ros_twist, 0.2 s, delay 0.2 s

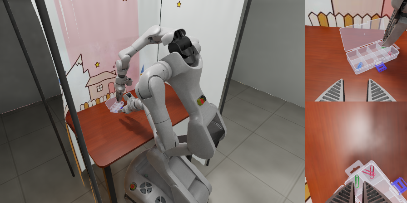R 561 -78 43, 20 8 -98, -92 35 -16, 13. L 420 27 68, 78 -10 -62, -12 -99 0, 37. Base. Camera -451 792 923, 50 -66 -56, -80 -60 0

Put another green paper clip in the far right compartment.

right_twist: {linear: {x: -0.155, y: -0.078, z: 0.008}, angular: {x: -0.09, y: 0.13, z: 0.13}}
right_gripper: {position: 0.013}
left_twist: {linear: {x: 0.000, y: 0.000, z: 0.000}, angular: {x: 0.00, y: 0.00, z: 0.00}}
left_gripper: {position: 0.038}
cmd_vel: {linear: {x: 0.000, y: 0.000}, angular: {z: 0.00}}
